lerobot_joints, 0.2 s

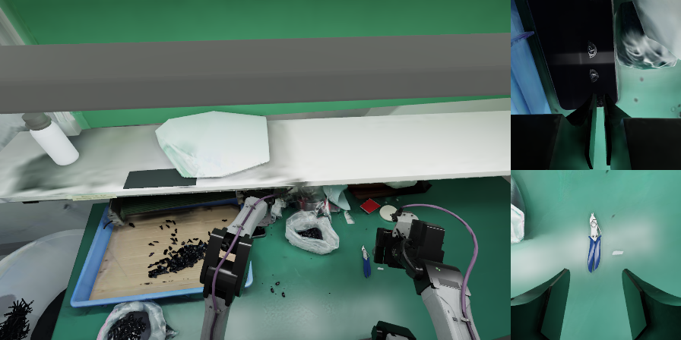R joints -22 49 43 -40 -4 -4, 226 -322 150, 66 -19 -72, -28 -96 0, 57. L joints -26 128 102 -44 -8 -19, 436 38 37, 37 -3 -93, -10 -100 0, 7. Camera -29 120 866, 67 -9 -73, -14 -99 0
{"right_j1.pos": -22.2, "right_j2.pos": 49.4, "right_j3.pos": 42.9, "right_j4.pos": -40.2, "right_j5.pos": -4.2, "right_j6.pos": -4.5, "right_grip.pos": 65, "left_j1.pos": -26.3, "left_j2.pos": 127.6, "left_j3.pos": 102.2, "left_j4.pos": -44.4, "left_j5.pos": -7.6, "left_j6.pos": -19.0, "left_grip.pos": 9}

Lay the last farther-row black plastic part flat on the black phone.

{"right_j1.pos": -22.2, "right_j2.pos": 49.4, "right_j3.pos": 42.9, "right_j4.pos": -40.2, "right_j5.pos": -4.2, "right_j6.pos": -4.5, "right_grip.pos": 65, "left_j1.pos": -26.5, "left_j2.pos": 127.6, "left_j3.pos": 101.1, "left_j4.pos": -42.8, "left_j5.pos": -8.3, "left_j6.pos": -19.2, "left_grip.pos": 0}
